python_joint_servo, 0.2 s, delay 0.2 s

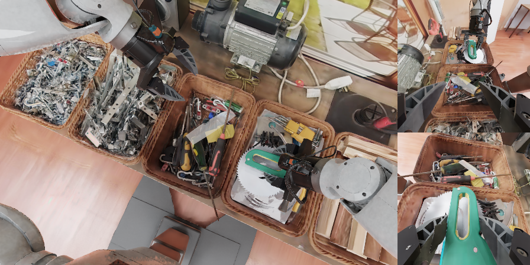R joints -127 60 88 -115 74 -20 23, 367 -173 114, 11 51 -85, 99 2 14, 53. L joints 144 35 -141 -96 -70 13 -58, 422 97 257, 0 -71 -71, -100 0 0, 67. Camera 185 -38 779, 26 12 -96, 41 -91 0
right.servo_j([-2.223, 1.049, 1.543, -1.999, 1.288, -0.347, 0.400])
right.gripper.move(0.053)
left.servo_j([2.519, 0.615, -2.457, -1.675, -1.223, 0.235, -1.010])
left.gripper.move(0.067)

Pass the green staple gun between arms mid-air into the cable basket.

right.servo_j([-2.283, 1.020, 1.572, -1.979, 1.252, -0.331, 0.371])
right.gripper.move(0.066)
left.servo_j([2.520, 0.616, -2.453, -1.675, -1.221, 0.238, -1.012])
left.gripper.move(0.068)
